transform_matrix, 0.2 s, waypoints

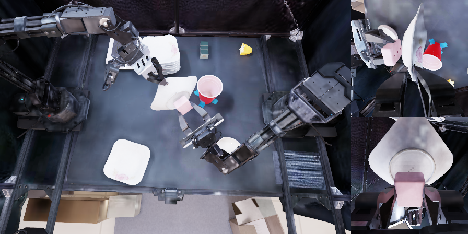R -63 -39 218, 80 58 11, -53 79 -29, 35. L -6 31 280, -24 -50 -83, 82 34 -45, 7. Camera -314 -22 805, 35 2 -94, 3 -100 -1
right matrix: 0.258 -0.535 0.805 -0.063 -0.171 0.794 0.583 -0.039 -0.951 -0.288 0.113 0.218; gripper: 0.035
left matrix: -0.510 0.824 -0.245 -0.006 0.794 0.342 -0.503 0.031 -0.331 -0.451 -0.829 0.280; gripper: 0.007

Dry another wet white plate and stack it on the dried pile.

right matrix: 0.261 -0.535 0.803 -0.062 -0.175 0.792 0.585 -0.034 -0.949 -0.293 0.113 0.211; gripper: 0.000
left matrix: -0.524 0.816 -0.245 0.002 0.785 0.352 -0.509 0.033 -0.329 -0.459 -0.825 0.281; gripper: 0.000
